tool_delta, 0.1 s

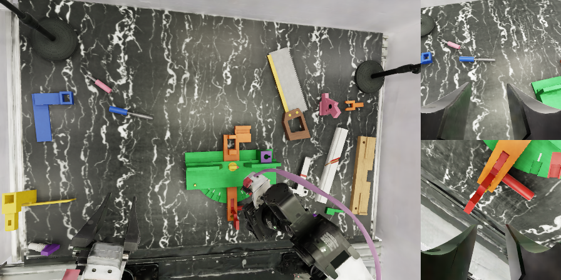R 230 621 -268, -36 92 -14, 81 38 45, 35. L -90 474 -148, 19 27 94, 98 1 -20, 42. Camera 723, 18 98 -7, 98 -18 0

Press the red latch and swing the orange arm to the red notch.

R499488493487496517501 L511473489515501494501
